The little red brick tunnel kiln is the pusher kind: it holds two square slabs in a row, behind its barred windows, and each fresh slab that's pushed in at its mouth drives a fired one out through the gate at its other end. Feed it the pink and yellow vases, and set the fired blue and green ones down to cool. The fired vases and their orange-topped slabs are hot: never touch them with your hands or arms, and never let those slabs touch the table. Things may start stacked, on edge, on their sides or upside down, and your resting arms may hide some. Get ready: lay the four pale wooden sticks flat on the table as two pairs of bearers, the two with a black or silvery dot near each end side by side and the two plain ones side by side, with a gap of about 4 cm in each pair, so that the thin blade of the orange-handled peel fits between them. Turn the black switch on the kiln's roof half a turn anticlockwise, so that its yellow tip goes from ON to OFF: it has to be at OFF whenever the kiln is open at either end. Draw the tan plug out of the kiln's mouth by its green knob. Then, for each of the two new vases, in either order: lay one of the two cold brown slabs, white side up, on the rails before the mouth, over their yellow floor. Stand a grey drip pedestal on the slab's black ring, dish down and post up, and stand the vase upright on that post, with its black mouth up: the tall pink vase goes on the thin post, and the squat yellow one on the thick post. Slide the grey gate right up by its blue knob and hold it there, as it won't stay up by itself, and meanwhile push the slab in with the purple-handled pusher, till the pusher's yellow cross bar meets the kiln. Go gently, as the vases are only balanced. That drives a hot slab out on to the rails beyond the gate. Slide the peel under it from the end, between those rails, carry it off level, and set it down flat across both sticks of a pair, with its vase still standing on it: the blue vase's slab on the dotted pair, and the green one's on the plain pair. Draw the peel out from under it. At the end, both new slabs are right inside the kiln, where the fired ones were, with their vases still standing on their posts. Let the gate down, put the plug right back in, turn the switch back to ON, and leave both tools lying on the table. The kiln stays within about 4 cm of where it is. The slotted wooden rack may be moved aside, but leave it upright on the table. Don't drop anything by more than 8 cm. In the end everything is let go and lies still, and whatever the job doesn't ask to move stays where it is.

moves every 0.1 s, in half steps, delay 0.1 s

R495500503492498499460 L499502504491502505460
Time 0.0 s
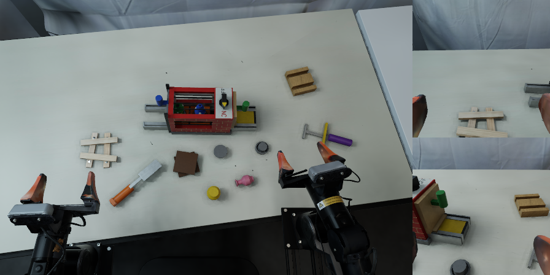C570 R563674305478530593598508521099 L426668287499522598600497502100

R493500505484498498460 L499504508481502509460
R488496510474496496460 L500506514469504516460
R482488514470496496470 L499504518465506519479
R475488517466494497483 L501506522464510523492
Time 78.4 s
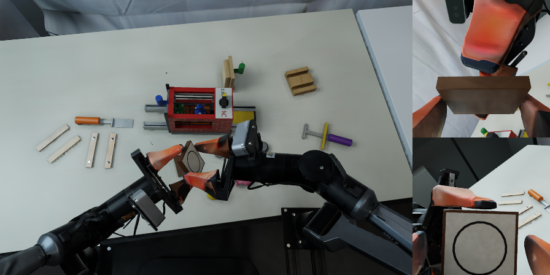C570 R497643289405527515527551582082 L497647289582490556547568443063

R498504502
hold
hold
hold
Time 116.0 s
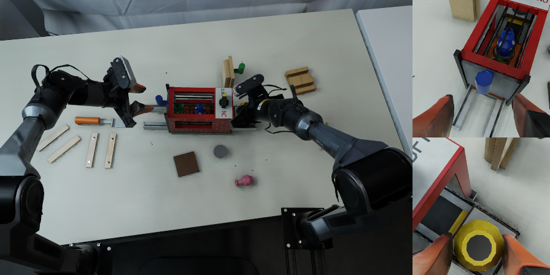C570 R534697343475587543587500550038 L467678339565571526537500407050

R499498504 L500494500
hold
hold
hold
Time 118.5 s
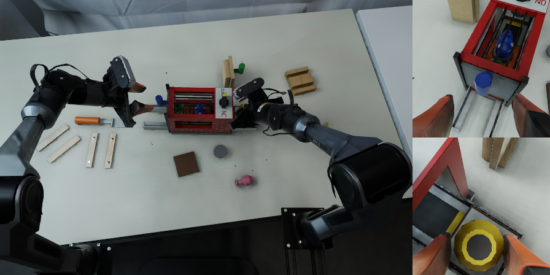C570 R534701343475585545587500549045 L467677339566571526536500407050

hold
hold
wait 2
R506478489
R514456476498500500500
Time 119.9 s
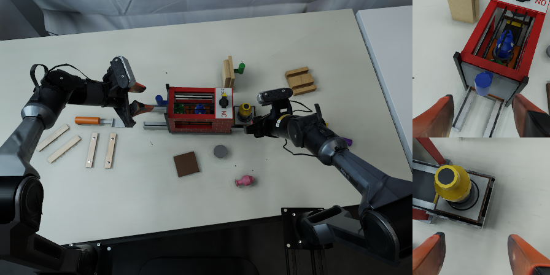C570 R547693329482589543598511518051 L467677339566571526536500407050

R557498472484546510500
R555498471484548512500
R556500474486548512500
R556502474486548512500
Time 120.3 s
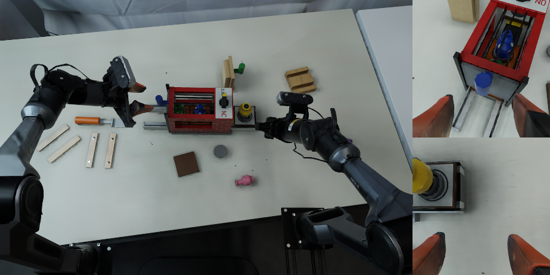C570 R555693325487591540598517492051 L467677339566571526536500407050

R554502477486546512500
R554500477486546512500
R551500479486548512500
R551500481486548512500
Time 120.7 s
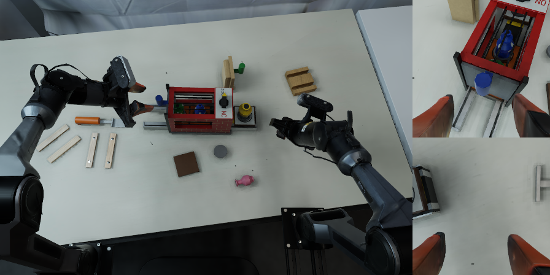C570 R564693322492593536592521466051 L467677339566571526536500407050

R551502483484548512500
R551502485486546512500
R550502491486546512500
R551500495488548512500
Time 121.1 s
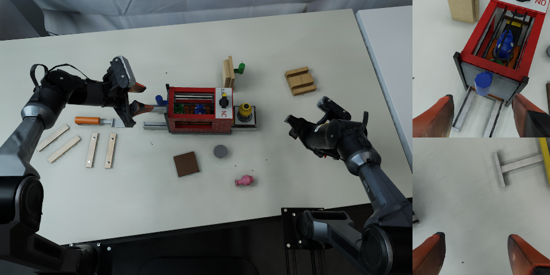C570 R573694318495595529579522442051 L467677339566571526536500407050

R551502499486548512500
R551502499486548514500
R550504501486546514500
R550504501486546514500
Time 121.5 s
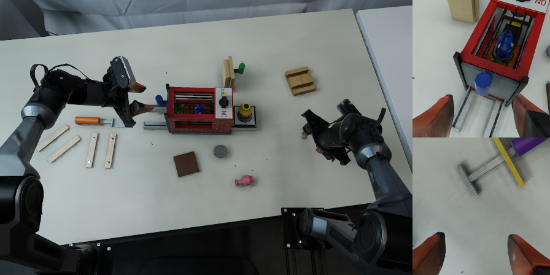C570 R581694317496597524559521422051 L467677339566571526536500407050

R550506503486548512500
R552506503486548512500
R552506505486548512500
R551506507486546512500
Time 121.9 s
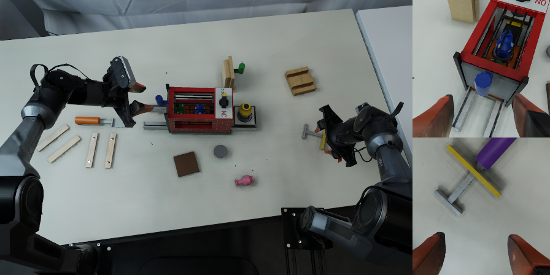C570 R589695317496598518536518408051 L467677339566571526536500407050

R551508509486546512500
R551508509486546512500
R553508511486548514500
R553510511486548514500
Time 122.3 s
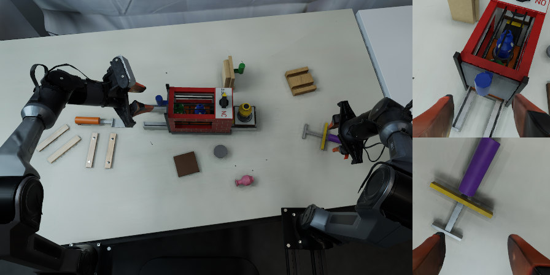C570 R598697319494599512511513401051 L467677339566571526536500407050

R550510515486546512500
R542510514488540510500
R535506513491534509500
R525510512493524507500
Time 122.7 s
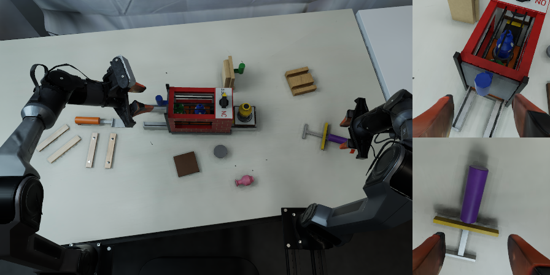C570 R605699322490599507487506401051 L467677339566571526536500407050

R517514510493518505500
R513516508495514505500
R511514508497512506500
R513514510497512504500
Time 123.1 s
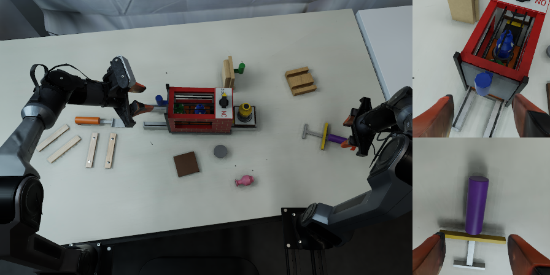C570 R607701323489599505478502402051 L467677339566571526536500407050

R512514512497512504500
R512512512500512502500
R511506510500508502500
R509502507502506500500
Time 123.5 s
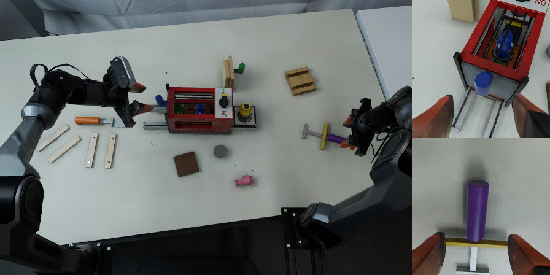C570 R608703323487599503474500403051 L467677339566571526536500407050

R507500505
R507500505
R505500505
R505500505
R503500505
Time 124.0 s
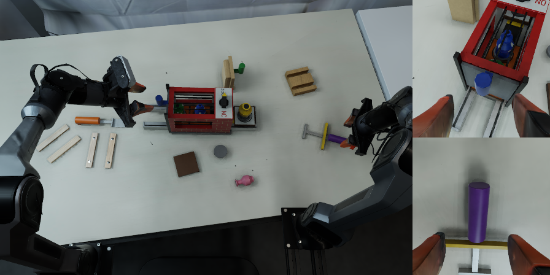C570 R609703324487599504472500404051 L467677339566571526536500407050

hold
hold
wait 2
R498520502 L513514506500500500494
R494536503 L525526512502500502494
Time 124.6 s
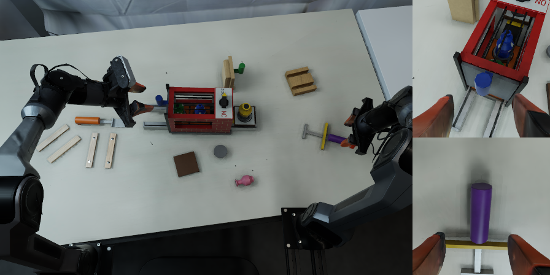C570 R609703324487599505472501404051 L467677339566571526536500407049

R492538503 L524528514
R488538498 L529534512
R486534496498496502500 L527534510
R485532494498496502500 L525532508
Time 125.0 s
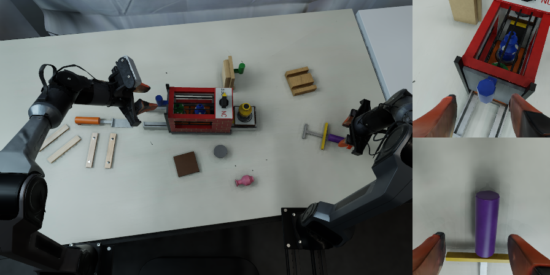C570 R610709326488599506470502405051 L470680341565571527537502407045

R485528494496496501500 L519528507
R487524494496494501500 L517526506
R487522494498494502500 L517526506
R487522492 L519526507
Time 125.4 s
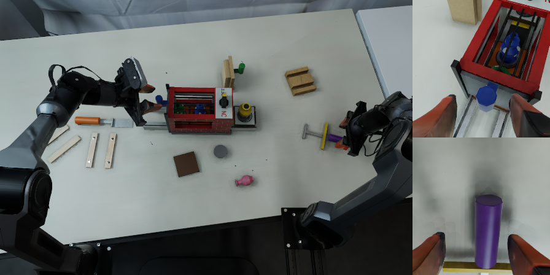C570 R609712326488599505470501405051 L472682342565571527537502407045

R487524492 L519524507
R487520492 L515520506
R487514492 L510516503
R487508492 L508512503
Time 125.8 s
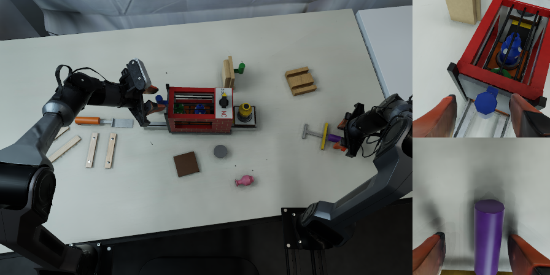C570 R609715326488599506470502405051 L474684343565571527537501407045

R487506492498496502500 L506512503
R487506492498496502500 L506512501
R487506490496494501500 L506512501
R491504493 L506510501
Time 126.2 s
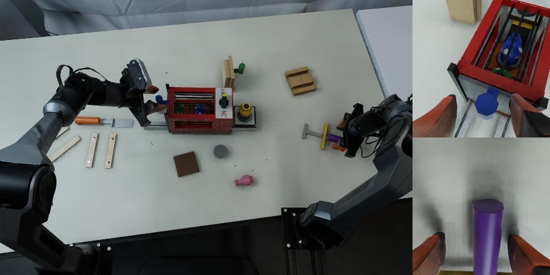C570 R608715326487599505470501405051 L474685343565571527537501407045

R495502495 L504506501
R499500496 L502504500
R498500498
hold
